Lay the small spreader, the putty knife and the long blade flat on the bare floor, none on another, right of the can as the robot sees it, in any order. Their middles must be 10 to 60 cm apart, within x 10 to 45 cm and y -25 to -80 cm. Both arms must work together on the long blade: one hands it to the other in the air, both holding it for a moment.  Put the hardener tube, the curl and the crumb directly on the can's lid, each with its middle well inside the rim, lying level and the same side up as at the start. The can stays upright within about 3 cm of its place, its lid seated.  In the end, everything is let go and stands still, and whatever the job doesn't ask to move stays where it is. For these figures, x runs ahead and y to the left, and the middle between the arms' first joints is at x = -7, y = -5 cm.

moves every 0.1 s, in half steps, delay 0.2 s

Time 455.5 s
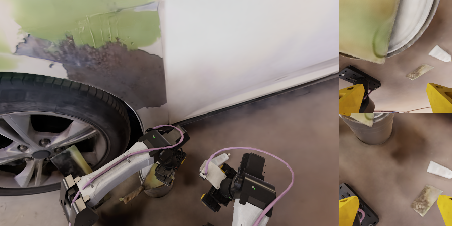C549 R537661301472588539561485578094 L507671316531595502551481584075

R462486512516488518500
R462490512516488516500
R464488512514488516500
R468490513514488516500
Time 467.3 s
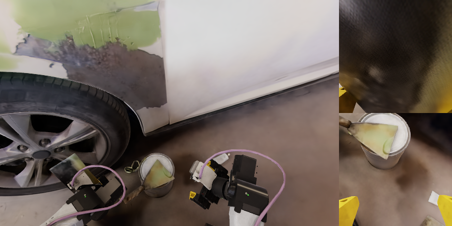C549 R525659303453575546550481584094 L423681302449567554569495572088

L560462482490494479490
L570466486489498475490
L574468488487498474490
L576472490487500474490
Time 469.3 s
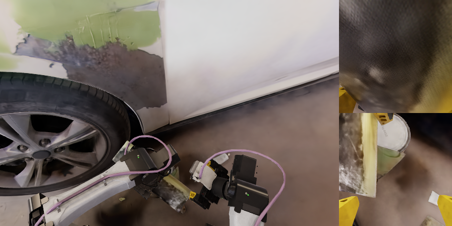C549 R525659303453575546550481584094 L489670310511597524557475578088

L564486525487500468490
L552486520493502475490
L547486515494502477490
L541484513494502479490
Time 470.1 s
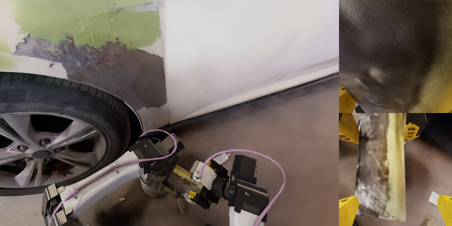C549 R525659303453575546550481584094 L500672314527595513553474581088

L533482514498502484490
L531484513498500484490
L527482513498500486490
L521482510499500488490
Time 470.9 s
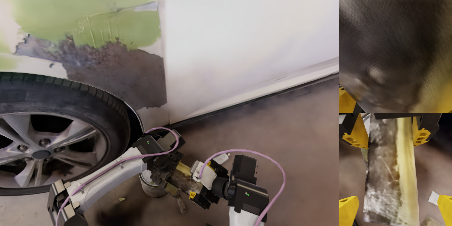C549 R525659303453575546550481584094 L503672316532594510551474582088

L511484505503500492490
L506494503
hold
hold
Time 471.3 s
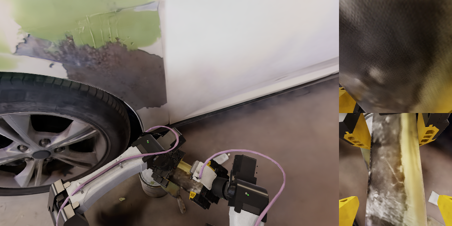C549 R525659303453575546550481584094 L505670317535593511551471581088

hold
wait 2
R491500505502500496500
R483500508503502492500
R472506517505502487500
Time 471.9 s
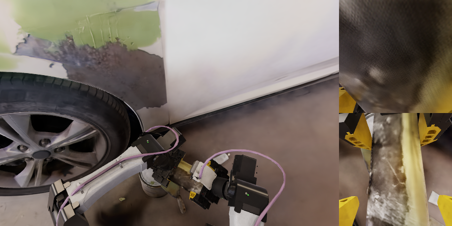C549 R525659303453575546550481584094 L506670317536593511551470581088

R471514527506508483500
R480528532504514486500
R494534538501520492500
R508526535502522496500
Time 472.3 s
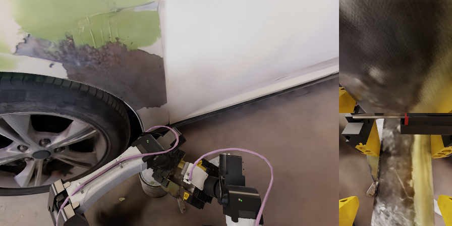C549 R517660303454578543541475588094 L506670317536593511551471581088

R509512527504516498500
R506504519504510500500
R503504512504506500500
R496508500
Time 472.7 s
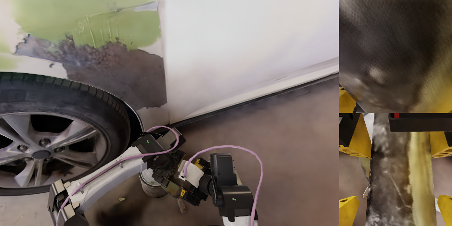C549 R519662307459579547548475584094 L505671317535593511551471581088

R491512491
R491510489
R498506496
R498504498 L500496502
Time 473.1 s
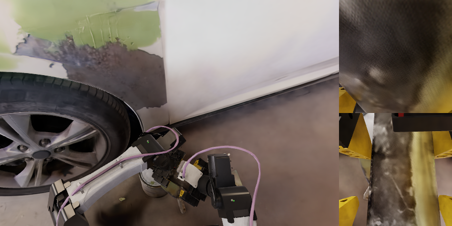C549 R517664306460579547548474584094 L505671316535593510551472581087

R500510500511502493500 L500496502
R502518504522500486500 L500496502
R506516505519502488500 L500496500
R511516513524506484500 L502494500
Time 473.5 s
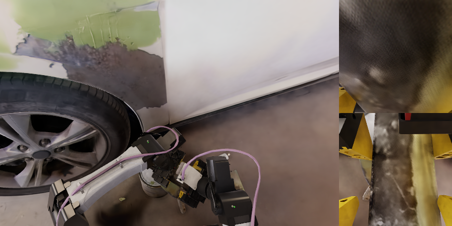C549 R517664305461577551546469583094 L505671317535593511551471581087

R514512522530506483500 L502496498
R510510521526504485500 L500496498
R512506517517508490500 L502496496
R510502515509508493500 L502496496
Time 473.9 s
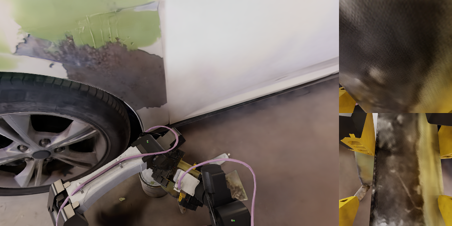C549 R517666305465572560542455579094 L505671317535593512550471582087

R509502513506506497500 L502496496
R507502511504506498500 L502496498
R509500513502506498480
R508498515502504498480
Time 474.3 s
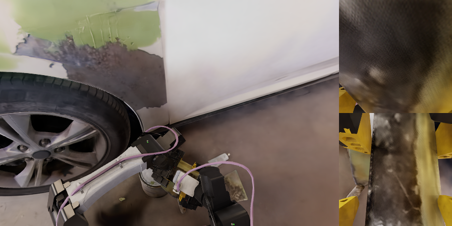C549 R517666306467571562542452577094 L505671317535593512550471582087

R507500511500502500489
R507500509 L498498496
R505502507 L497500494
R505502507 L497500494
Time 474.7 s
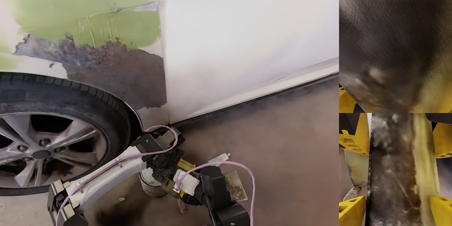C549 R518666307467570563543451576075 L505670318536592513548470582087

R505502507 L497500494
R505502507 L499500494
R505502507 L498500496
R505502507 L499500494
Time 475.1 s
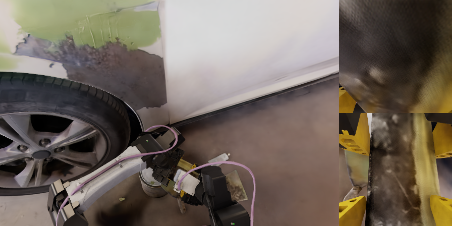C549 R518666307466570563543452576075 L505670318536592513548470582087

R506502505 L501500494
R508502503 L501500492
R508502503 L501500492
R510500501498504498520 L501500492
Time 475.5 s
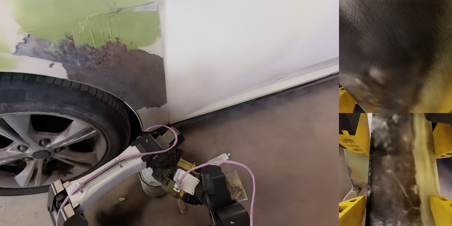C549 R518666307466570563542452577075 L505670319536592513548470582087

R512496499498504500520 L501500494
R517490492498502504511 L503498494
R516480482499498508500 L504498500
R504474482503492508500 L502504502
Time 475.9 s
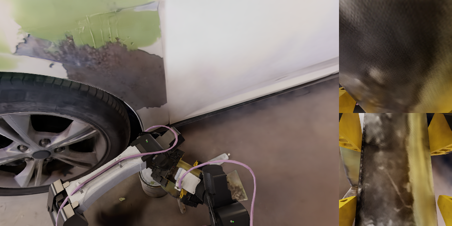C549 R520667308469572562546454576094 L505670317536593511551470581088

R494472485506488505500 L497508506
R485472488508488503500 L493512507499494506490
R487474491510490503500 L493512507499494506490
R487474493510490503500 L493510507500496504490
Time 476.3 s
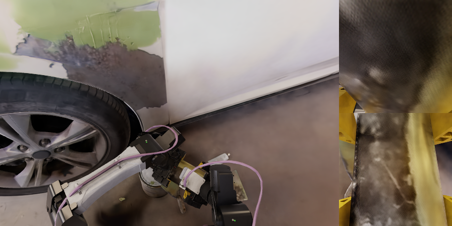C549 R522667307469573561548457576094 L506669316538592511551470581088

R489474493510492503500 L495510508
R489476495508492503500 L495510508
R492480497506496503500 L497508508
R494488499504496502500 L497508506
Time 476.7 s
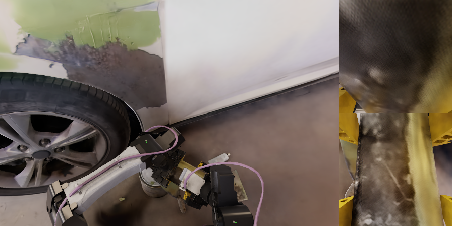C549 R522665306467571562546455576094 L506669316537592511550470581087

R496494502 L500508504
L500508502
L502508500
L502506500
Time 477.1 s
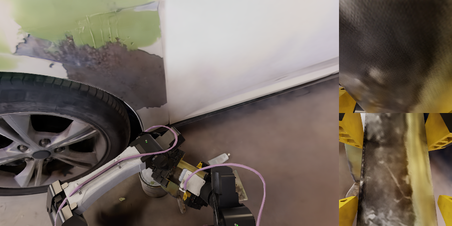C549 R521663306466570562545454577094 L505669317536592511550470581087

L502508500
L502506500
L502506500
L502506500
L502506500
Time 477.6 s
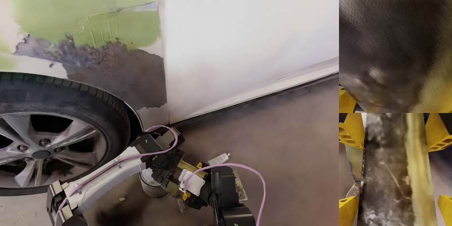C549 R521663306465570562545454577094 L505669317536592511550470581087

L502504498
L500504498
hold
R500506496 L500496500
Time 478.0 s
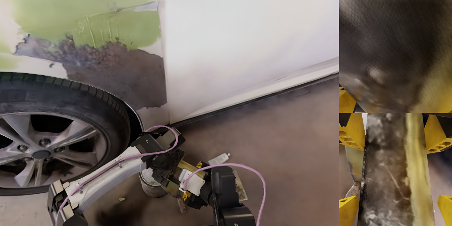C549 R521663306465569563545453576094 L505671317535593511551471581087

R501508494 L504490500
R501508494 L504490500
R503508494 L504492502
R503506494490502503500 L502492502
R503504492483502506500 L502492502
R501502490468502515500 L502492502
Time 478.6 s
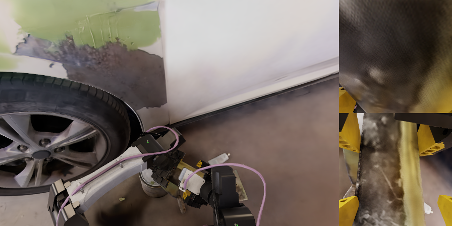C549 R521663306465569563545453576094 L505671316535593510551472581087

R499498488459500522500 L502492502
R489508489459496522500 L502492502
R477520487466494520500 L502492502
R469528487478492514500 L502492502
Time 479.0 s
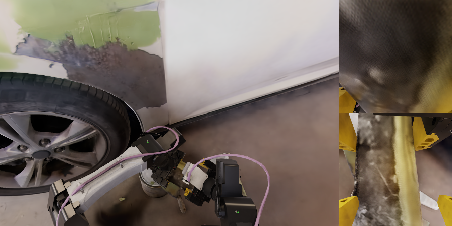C549 R524662308463576554553469579094 L505671316535593510551472581087

R469528491487494511500 L502492502
R477524491491496507500 L502492502
R487520495493500505500 L502492502
R494512497496502504500 L502494500
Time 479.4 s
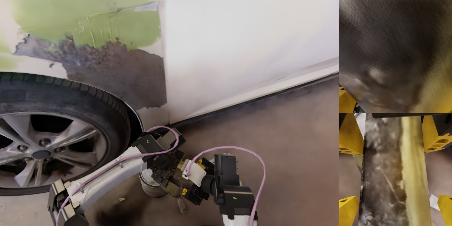C549 R520665307458578546550477584094 L505671317535593510551472581087

R496510498 L502496500
R492516485
R486518476
R488516479
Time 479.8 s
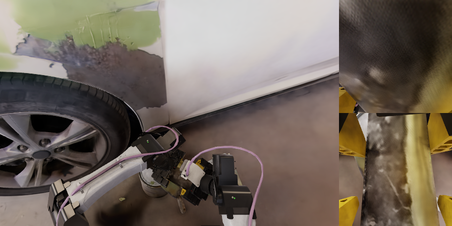C549 R519665307457578546550478584094 L505671317535593511551471581087

R496512485
R495510489496502504500 L502496504
R497516492507500495500 L502496504
R499522494517500488500 L502496504
